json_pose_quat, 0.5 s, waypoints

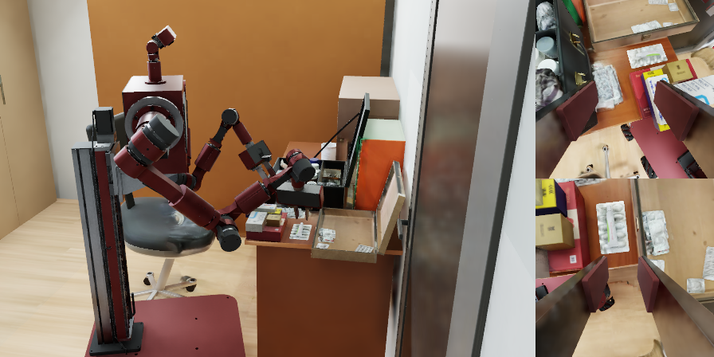R 493 -84 119, 19 39 -90, 90 -43 0, 31. L 414 188 172, 49 -31 -81, -54 -84 -1, 58. Camera 129 -1766 887, 13 93 -34, 99 -14 0
{"right": {"position": [0.493, -0.084, 0.119], "rotation": [0.119, -0.823, -0.522, -0.189], "gripper": 0.031}, "left": {"position": [0.414, 0.188, 0.172], "rotation": [0.084, 0.913, -0.268, 0.295], "gripper": 0.058}}

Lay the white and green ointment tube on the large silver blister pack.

{"right": {"position": [0.492, -0.088, 0.118], "rotation": [0.121, -0.824, -0.520, -0.190], "gripper": 0.030}}
